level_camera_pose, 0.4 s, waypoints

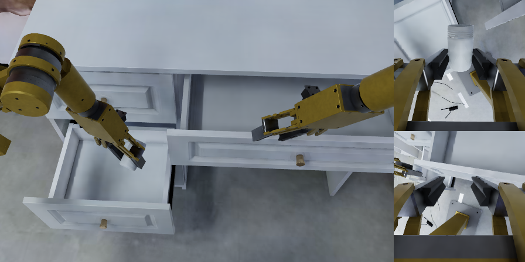R 144 604 376, -39 88 28, 92 34 21, 47. L -155 758 405, 20 98 5, 88 -15 -46, 40. Camera 649, 0 84 54, 100 0 0
R536651344461588528592534521047 L461689351520598505588485454040

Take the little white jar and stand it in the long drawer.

R508648346429571499570570518067 L464671346525596507554492417000
